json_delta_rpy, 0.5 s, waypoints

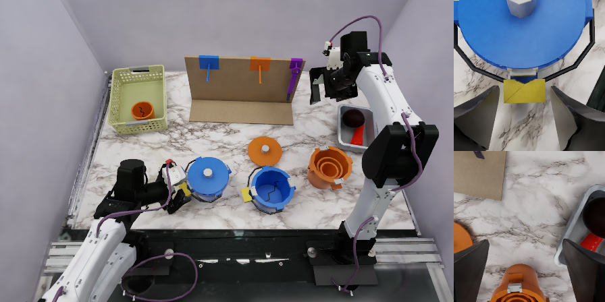R 465 -295 186, 50 7 -86, 13 -99 0, 89. L 179 176 91, 43 -75 -50, -87 -49 0, 62. Camera -109 44 852, 49 -1 -87, -1 -100 0

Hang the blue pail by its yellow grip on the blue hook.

{"right": {"position": {"x": 0.0, "y": 0.0, "z": 0.1}, "rotation": {"roll": 0.0, "pitch": 0.0, "yaw": 0.1}}, "left": {"position": {"x": 0.2, "y": 1.1, "z": -1.5}, "rotation": {"roll": 0.3, "pitch": 0.3, "yaw": 0.7}, "grip": 0.59}}
